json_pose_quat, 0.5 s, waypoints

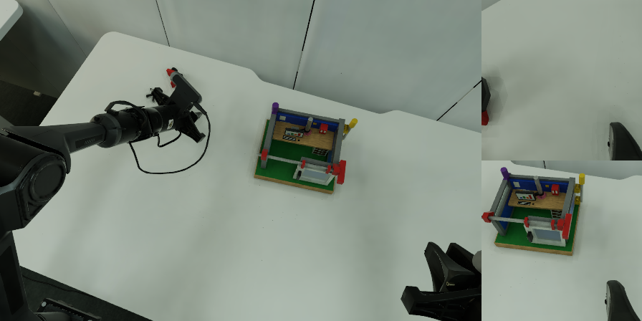R 285 -228 333, 73 24 -65, 27 -96 -5, 22. L 538 250 55, 67 -17 -72, -45 -87 -21, 25. Camera 164 -1 733, 38 13 -92, 31 -95 0
{"right": {"position": [0.285, -0.228, 0.333], "rotation": [0.079, -0.900, -0.114, -0.414], "gripper": 0.022}, "left": {"position": [0.538, 0.250, 0.055], "rotation": [0.011, -0.890, 0.258, -0.375], "gripper": 0.025}}

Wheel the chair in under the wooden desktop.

{"right": {"rotation": [0.079, -0.900, -0.115, -0.414]}, "left": {"position": [0.600, 0.355, 0.040], "rotation": [-0.024, -0.883, 0.050, -0.465], "gripper": 0.026}}
